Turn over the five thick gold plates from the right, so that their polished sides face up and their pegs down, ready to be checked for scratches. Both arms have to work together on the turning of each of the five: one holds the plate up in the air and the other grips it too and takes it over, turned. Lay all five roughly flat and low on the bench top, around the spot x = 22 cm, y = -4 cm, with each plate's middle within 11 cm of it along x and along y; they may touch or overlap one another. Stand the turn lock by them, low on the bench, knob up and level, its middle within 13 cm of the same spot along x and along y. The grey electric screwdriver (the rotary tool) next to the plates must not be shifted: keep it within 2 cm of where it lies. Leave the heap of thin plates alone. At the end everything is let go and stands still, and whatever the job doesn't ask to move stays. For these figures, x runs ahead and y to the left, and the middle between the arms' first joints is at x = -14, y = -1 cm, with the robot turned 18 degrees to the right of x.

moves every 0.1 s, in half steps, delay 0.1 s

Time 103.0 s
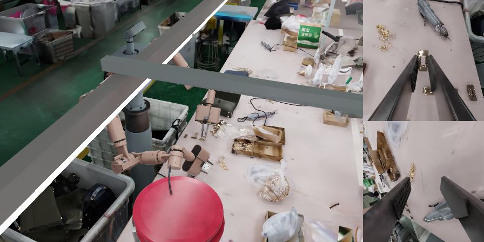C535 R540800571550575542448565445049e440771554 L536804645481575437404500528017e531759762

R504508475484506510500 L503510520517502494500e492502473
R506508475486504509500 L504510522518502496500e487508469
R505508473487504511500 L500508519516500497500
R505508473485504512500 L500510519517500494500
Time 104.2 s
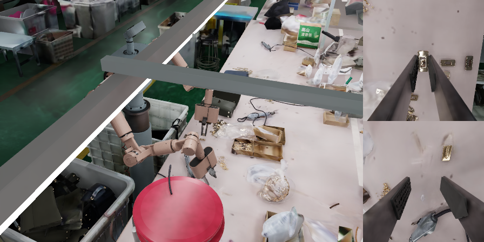C535 R543808554531595508429528435049e454758553 L538811660491596472405500530017e530754747

R506506475487504511500 L499510520517500494500
R506506475484506510500 L500510519517500494500
R505506477484504510500 L503510520518502496500
R504504488492502507500 L502504512509502497500
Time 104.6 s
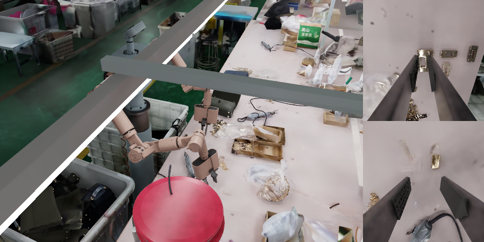C535 R543810548522597497425515436049e459753555 L538814664494599485405499530017e528754741

R504502488493502505500 L501504510508500497500e485510482
R504504482489502506500 L501508515511500496500e482510479
R503506484492502507500 L497506510510500499500
R504504488493502505500 L500506511508500499500
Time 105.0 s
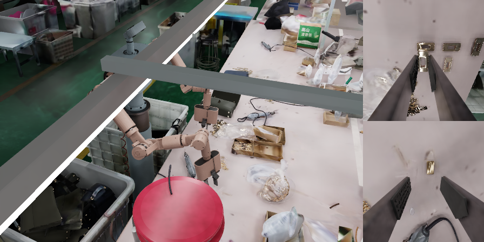C535 R544811545517598490423507436049e462750556 L539814667497600493405499530017e526754738

R504504488495502504500 L502506512506500498500
R502506489495502504500 L500506513506500498500
R502504489 L500506511e487510494
R503504490498500501500 L501506508e485514495
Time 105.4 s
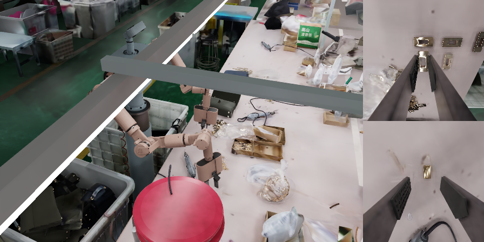C535 R544812543514598486422502437049e464747557 L539816670498600497405499531017e526754737

R501504491499502503500 L498508507502500499500
R502504493 L500506506
R504504494 L499504504
R502504493498500501500 L499504504
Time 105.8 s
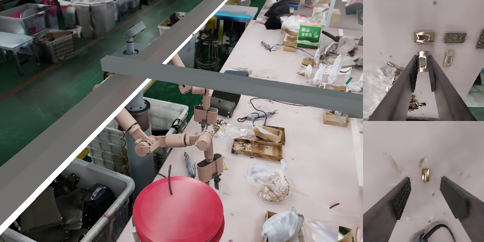C535 R545813541513598485421501438049e465746558 L540817671499600499405499530017e524756737

R501504496 L502504506
R501504496 L501504504502500499500
R501504497 L501504502e491506493
R502504499 L500504500
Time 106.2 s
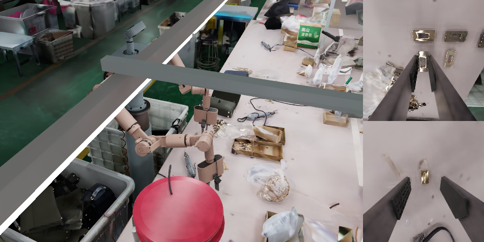C535 R545814540513598485421500438049e466746558 L540817672499600499405500531017e524756737

R502504499 L498504501
R499504498 L498504501
R499504498 L500504500
R501506497 L501504502
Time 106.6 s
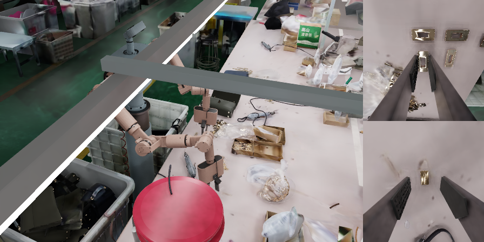C535 R545815540513598485421500438049e466746558 L540818672499600499405499530017e523757737

R502506499 L501504502
R500504500 L500504500
R500504500 L500506500
R501504497 L500506500
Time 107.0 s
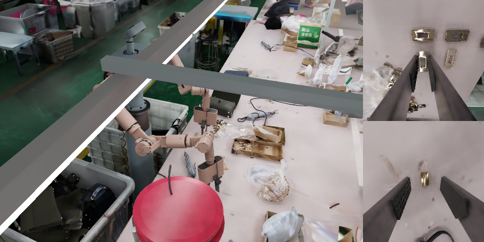C535 R545816539513598484421500438049e466746558 L540819672499600499405499531017e523757737

R501504497 L499504503
hold
hold
hold
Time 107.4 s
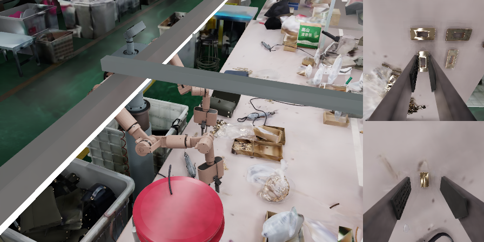C535 R545816539513598484421500438049e466746558 L540820672499600499405499530017e523758737

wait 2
R500504500498498501471 L500504500
R500508500498498501471 L502506499
R501508502500498500489 L502506499
R500506500 L500504500
